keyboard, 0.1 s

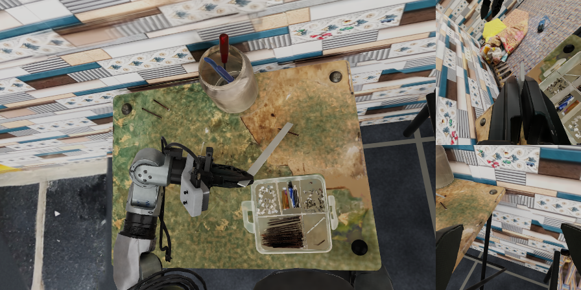R 267 677 101, -41 28 87, 91 6 42, 82. L -109 619 97, 94 32 -13, -31 63 -71, 2. Camera 870, -25 94 25, 97 25 0

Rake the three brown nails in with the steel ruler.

L> a2 f10 s1 x2
